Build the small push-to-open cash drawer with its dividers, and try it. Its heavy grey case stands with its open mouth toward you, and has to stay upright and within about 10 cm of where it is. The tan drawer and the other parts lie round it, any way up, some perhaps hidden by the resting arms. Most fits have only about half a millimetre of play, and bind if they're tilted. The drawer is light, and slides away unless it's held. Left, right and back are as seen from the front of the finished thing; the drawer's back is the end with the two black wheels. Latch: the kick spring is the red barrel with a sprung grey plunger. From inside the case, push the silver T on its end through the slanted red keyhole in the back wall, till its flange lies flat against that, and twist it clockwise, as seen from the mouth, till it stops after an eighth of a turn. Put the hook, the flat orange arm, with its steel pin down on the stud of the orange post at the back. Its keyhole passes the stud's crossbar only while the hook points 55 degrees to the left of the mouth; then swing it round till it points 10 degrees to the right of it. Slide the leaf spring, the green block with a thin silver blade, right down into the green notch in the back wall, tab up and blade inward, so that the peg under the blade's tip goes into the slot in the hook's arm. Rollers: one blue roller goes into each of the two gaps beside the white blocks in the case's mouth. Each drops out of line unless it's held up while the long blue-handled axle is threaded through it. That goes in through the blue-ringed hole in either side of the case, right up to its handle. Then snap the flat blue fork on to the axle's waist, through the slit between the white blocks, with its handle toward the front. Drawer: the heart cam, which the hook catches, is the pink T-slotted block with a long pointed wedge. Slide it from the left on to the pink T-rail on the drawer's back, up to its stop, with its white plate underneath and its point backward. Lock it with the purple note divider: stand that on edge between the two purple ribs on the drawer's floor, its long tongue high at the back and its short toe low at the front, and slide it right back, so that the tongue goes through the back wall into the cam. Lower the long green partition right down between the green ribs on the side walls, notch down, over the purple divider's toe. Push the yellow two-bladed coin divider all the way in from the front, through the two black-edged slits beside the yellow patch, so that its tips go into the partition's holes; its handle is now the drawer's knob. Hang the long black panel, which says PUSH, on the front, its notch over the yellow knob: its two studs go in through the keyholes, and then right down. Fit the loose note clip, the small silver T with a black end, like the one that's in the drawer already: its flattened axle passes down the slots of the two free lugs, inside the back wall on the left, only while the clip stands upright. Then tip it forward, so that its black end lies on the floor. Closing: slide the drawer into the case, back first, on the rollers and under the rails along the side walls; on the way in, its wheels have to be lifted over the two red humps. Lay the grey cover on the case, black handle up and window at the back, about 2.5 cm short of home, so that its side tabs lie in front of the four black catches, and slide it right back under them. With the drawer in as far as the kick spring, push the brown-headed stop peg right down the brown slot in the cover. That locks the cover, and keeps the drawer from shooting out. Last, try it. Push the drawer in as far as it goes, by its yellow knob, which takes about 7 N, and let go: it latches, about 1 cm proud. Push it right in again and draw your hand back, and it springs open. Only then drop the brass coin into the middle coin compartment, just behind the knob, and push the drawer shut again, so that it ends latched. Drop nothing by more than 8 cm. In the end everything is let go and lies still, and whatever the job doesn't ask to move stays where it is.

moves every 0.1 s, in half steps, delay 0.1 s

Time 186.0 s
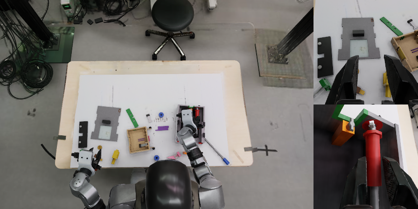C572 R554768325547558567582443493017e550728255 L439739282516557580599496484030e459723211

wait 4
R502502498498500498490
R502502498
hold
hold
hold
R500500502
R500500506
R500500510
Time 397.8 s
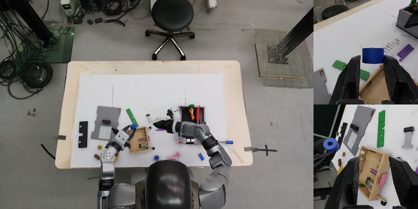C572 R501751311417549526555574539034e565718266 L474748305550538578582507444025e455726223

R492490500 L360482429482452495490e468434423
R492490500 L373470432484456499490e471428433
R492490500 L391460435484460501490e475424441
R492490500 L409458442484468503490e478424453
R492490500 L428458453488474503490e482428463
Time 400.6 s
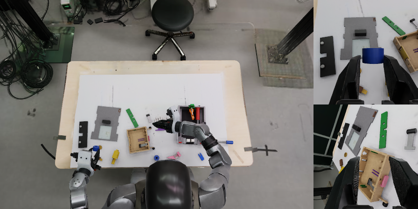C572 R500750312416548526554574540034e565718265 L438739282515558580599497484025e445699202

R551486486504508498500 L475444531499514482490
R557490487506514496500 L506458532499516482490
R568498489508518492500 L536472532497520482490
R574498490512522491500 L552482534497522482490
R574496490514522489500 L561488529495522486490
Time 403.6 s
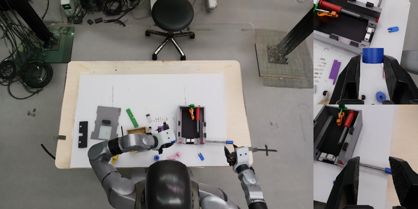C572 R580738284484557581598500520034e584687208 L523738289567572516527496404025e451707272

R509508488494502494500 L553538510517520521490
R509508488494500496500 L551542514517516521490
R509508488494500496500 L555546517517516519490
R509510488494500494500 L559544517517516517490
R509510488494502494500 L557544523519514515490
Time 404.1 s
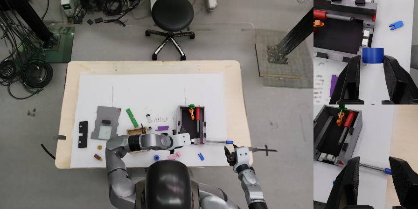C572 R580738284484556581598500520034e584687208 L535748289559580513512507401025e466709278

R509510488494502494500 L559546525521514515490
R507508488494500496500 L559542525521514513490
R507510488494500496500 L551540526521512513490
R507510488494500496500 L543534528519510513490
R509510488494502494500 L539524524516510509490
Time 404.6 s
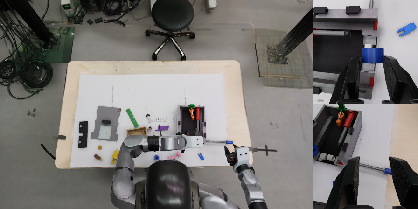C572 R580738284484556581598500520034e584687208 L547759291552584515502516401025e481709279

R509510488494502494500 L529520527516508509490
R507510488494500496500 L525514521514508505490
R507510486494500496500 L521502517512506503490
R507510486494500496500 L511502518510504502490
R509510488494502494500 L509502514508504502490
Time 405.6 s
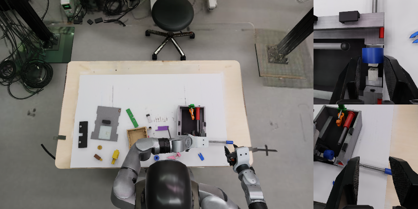C572 R580738284484556581598500520034e584687208 L552768294548586518498521402025e490710276

R509510488494502494500 L508498508506506500490
R509510488494502494500 L506494508506504500490
R507508488494502496500 L506492508506504500490
R507510488494500496500 L504492508508504502490
R507510488494500496500 L504490508508504502490
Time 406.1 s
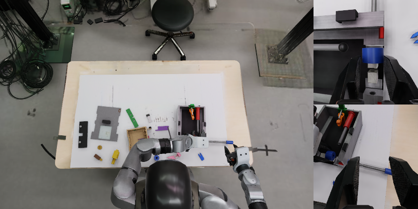C572 R580738284484556581598500520034e584687208 L553769294548586517497521402025e491710276

R509510486494500494500 L506490508508504500490
R509510486494502494500 L506490506506504500490
R509510488494502494500 L506490508506504500490
R509510488494502496500 L508490508508504500490
R507510486494500496500 L506490508508504500490
R507510486494500496500 L506490508508504500490
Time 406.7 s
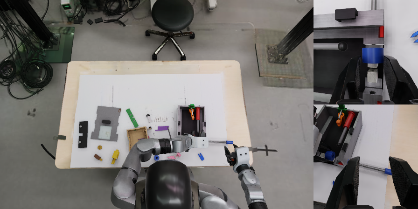C572 R580738284484556581598500520034e584687208 L552769294547586518497521402025e491711276

R509510486494502496500 L506488508506504500490
R509510488494502496500 L506490508506504500490
R509510488494502496500 L506490508506504500490
R509510488494502496500 L508494510506504500490
R509510486494502496500 L508498508506504500490
R509510486494502494500 L508500508506504498490
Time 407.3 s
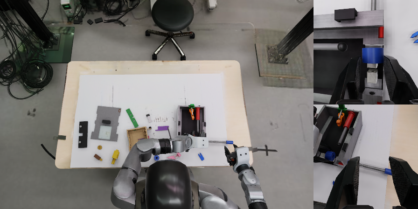C572 R580738284484556581598500520034e584687208 L552770294548586517498521402025e491711275

R508508490494500496500 L510502506506504498490
R508506492 L510498506506504498490
R506506492 L506494510508504500490
R508506492 L504492508506504502490
R506506492 L504492508506504502490
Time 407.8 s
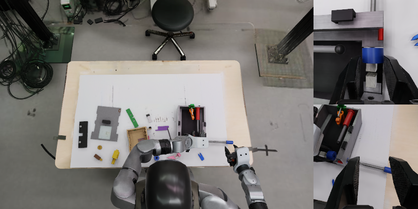C572 R581739284484557580598499520034e584686208 L553771294549585517498521402025e491712275

R506506492 L502492508506504502490
R506506492 L502492508508504502490
R506506492 L502492508508504502490
R506506492 L504492508508504502490
R506504494 L504492508506504502490
R504502496 L502492510506504502490
R502502498 L502492508506504502490
L502492508506504502490
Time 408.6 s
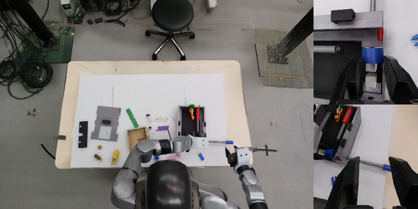C572 R581739283485559580598499520034e584686208 L553771293549585517498521402025e491712275

L504492510506504502490
L504492510508504504490
L505490512510504504490
L503490512510504504490
L503488514510504502490
L503490514510504502490
L503490512508504502490
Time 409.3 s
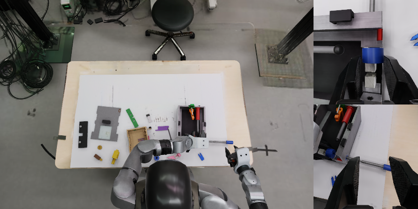C572 R581739283485559579598499520034e584686208 L553771293549586517498521402025e491712275

L503490514508504502490
L503490512508504502490
L503490512508504502490
L503490512508504502490
L503490512508504502490
L503490512508504502490
L504492508506504502490
L506494502
L504498502
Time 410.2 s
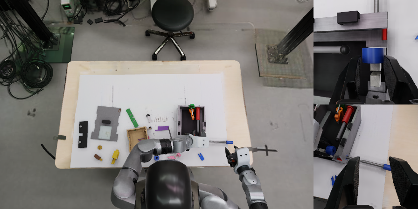C572 R581739283485559579598499520034e584686208 L554770295548585519496524403025e492711275

hold
hold
L502496500
L504496500
L504496500
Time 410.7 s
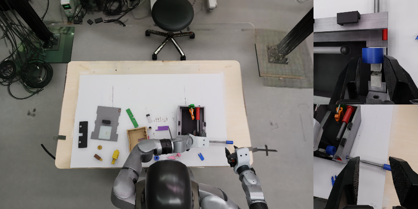C572 R581739283485559579598499520034e584686208 L554770295548586519496524403025e492711275

hold
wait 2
L500502502
L500504500
L500508498500498498490
L502510496
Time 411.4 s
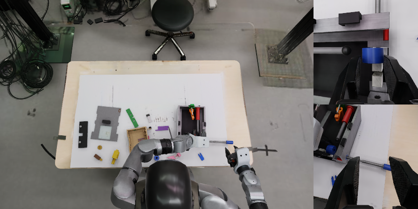C572 R581739283485559579598499520034e584686208 L554770295548585520496525403025e492711275

L502510496
L502510498
L500508498
L500504498
L500502496
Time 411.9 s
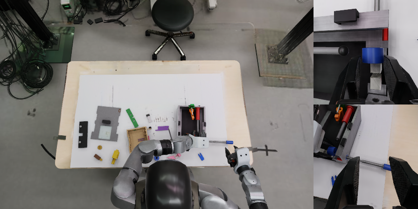C572 R581739283485559579598499520034e584686208 L554772295548585520497525403025e492712274

L500502496
L500502496
L500504496
L500504496
L500502498
L500502498
hold
L500508498
L500514498
L500516496
L500516496498500502490
L500512496
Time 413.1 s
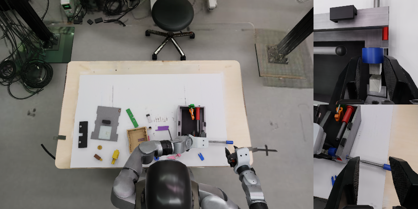C572 R581739283485559579598499520034e584686208 L554773295548585520497525403025e493712273

L500514496
L500514496
L500514496
L500508498
L500506496
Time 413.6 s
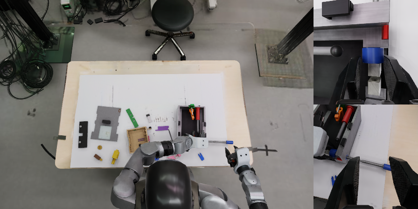C572 R581739283485559579598499520034e584686208 L554775295548586520497524403025e494713272

L500504496
L500504496
L500504494
L500504494
L500504494
L500504494
L500504494
L500504494
L500502496
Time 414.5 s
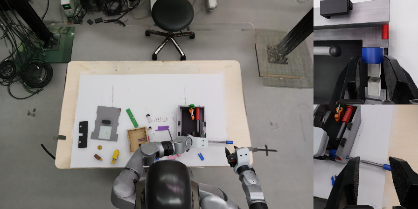C572 R581739283485559579598499520034e584686208 L554776295548586520497524403025e494713272

hold
hold
hold
hold
L500502500
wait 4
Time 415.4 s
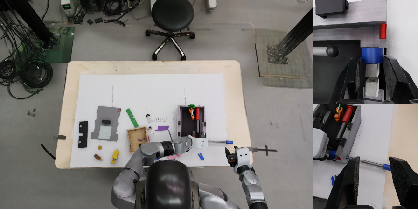C572 R581739283485559579598499520034e584686208 L554776295548586519497524403025e494713272

R530500503498510502500
R562500505494520504500
R576500508494524506500
R583498512492528508500
R585500512492532510500
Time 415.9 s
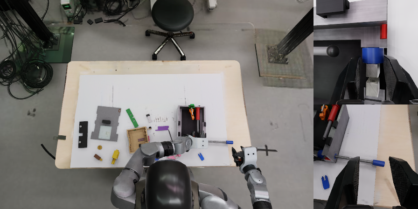C572 R591740283492562578599501510034e585686210 L554776295548586520497524403025e494713272

R568500509494528508500
R563504509492532508500
R561506511490536510500
R563508513488540511500
R561510511489542513500
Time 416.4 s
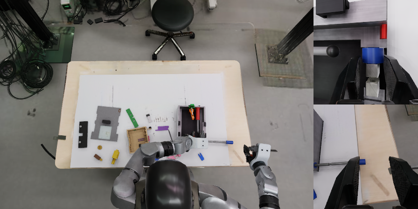C572 R604742285504567574599508487034e588687215 L554776295548586519497524403025e494713272

R553514510489544513500
R547516510487544513500
R538520508487542513500
R534520508487542513500
R526522507487542513500
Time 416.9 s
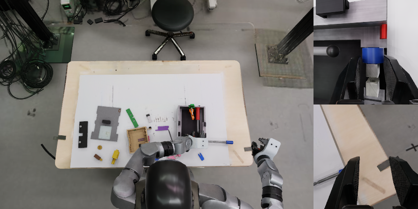C572 R615745288521575563589512456034e590689222 L554776295548586519497524403025e494713272

R522520507487542513500e501540528
R516520505487542513500e497548528
R510522506487542513500
R506522504484540511500
R498524506485540513500
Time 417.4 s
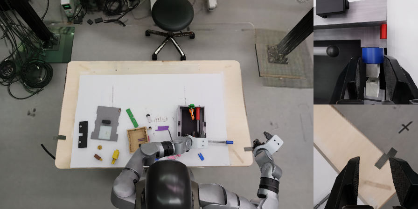C572 R619750290532583546569513429034e590698228 L554776295548586519497524403025e494713272

R492528504485540513500e486552537
R488526509487540513500e480558539
R484524507486540511500
R484516509488540509500
R475520511488540509500
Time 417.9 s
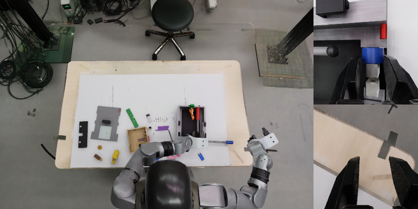C572 R616757291535590526543509410034e586709236 L554776295548586519497524403025e494713272

R465522514488540511500
R453524512488540509500e454552546
R447524513490538508500e446554543
R467508512494526502500
R480494511498518496500
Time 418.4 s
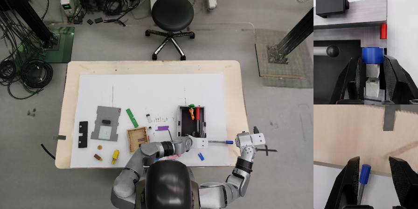C572 R605765292529595507514503401034e578719244 L554776295548586519497524403025e494713272

R473498513498512498500
R465500518500510500500
R473496519502508498500e469518522
R477496519502506498500e471516519
R485492519
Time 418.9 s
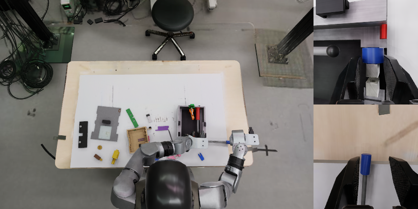C572 R599768291528596499502499400034e572723247 L554776295548586519497524403025e494713272

R489490519502502496500
R483494519502502498500
R481494521504502500500
R483494519504502498500
R489490521
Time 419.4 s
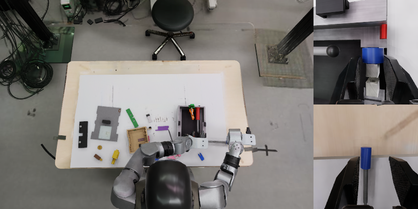C572 R597769291528596496497497400034e569725248 L554776295548586519497524403025e494713272

R493488520504496498500
R495488520504494498500
R495488520504494498500
R495488520506494498500
R495488520506496498500
R495488520506496498500
R495488520504494498500
R495488520504494498500
R495488520504494498500
R497488520504496498500
R497488520506496498500
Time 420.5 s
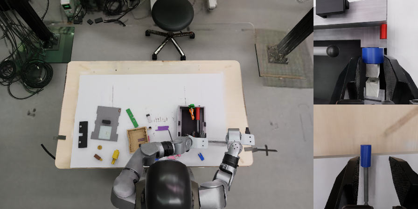C572 R596769292528596496496497400034e568725249 L554776295548586519497524403025e494713272

R499492514
R499494512
R498494510
R498492510
R498494510
R498494510
R498494510
R498494508
R498494508
R498494508
R498494510
R502510510
R506524510
R506524510502498500500
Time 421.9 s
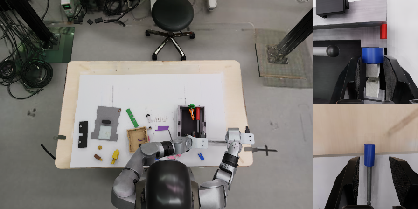C572 R596770292528596497497498400034e568725249 L554776295548586519497524403025e494713272

R506520510
R507516514
R507516514
R505510512
R507508512
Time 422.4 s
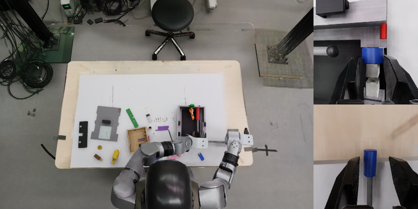C572 R597776292526596497497497400034e569724250 L554776295548586519497524403025e494713272

R507506512
R505504512
R505504514
R507504514
R507500512
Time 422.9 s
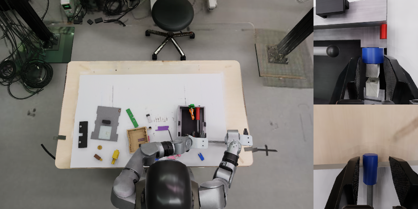C572 R597779292526596497497498400034e569724251 L554776295548586519497524403025e494713272

R505496512
R503492514
R503492514
R503492514
R503492514
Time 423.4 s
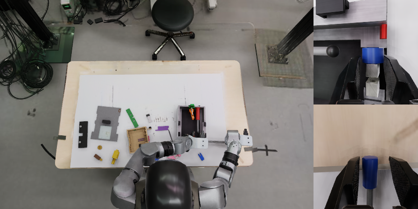C572 R598780292526596497497497400034e569724251 L554776295548586519497524403025e494713272

R503490514
R503490514
R503490514
R503490514
R503490514
R503492512
R500494510
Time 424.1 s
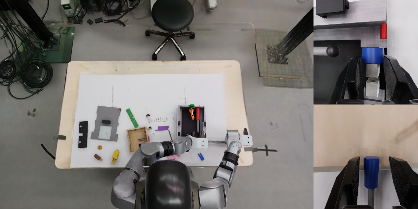C572 R598779293527596497497498400034e569724251 L554776295548586519497524403025e494713272

R500494510
R500494510
R500494508
R500494508
R500494510
R500496508
R500496508
R500496508
R500496508
R500496508
R500494508
R500494508500498500500
R500494504
R500496504
R498498504
R498498504
R500498504
R498498504
R498498504
R498498506
R498498506
R498498504
R498496504
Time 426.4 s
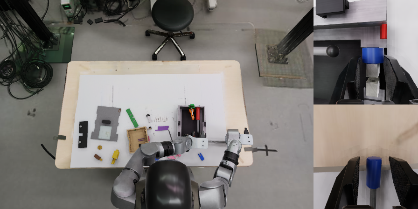C572 R598779293527596497497498400034e569724252 L554776295548586519497524403025e494713272

R498496506
R498496506
R498498504
R498498506500498500466
R498498506500498500466
R498498504500498500481
R498496504500498500484
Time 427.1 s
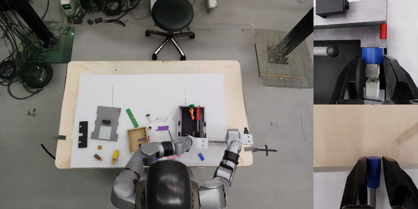C572 R598779293527596497497497400017e569723252 L554776295548586519497524403025e494713272

R498498504500498500484
R498498504500498500484
R498498504
R498498504
R498498504
R498496504
R498498504
R500498504
R500498504
R498498504
R500498504
R500498504
R500498504
R498498504
R498498504
R494498502
R488498503
R484498503
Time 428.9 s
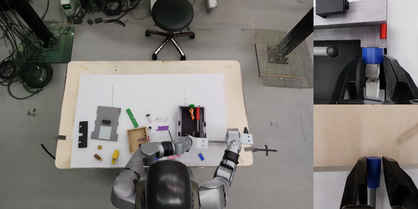C572 R598779293527596497498497400017e569723252 L554776295548586519497524403025e494713272

R482500501502500498490
R480500501
R482502501
R488502501
R490504500
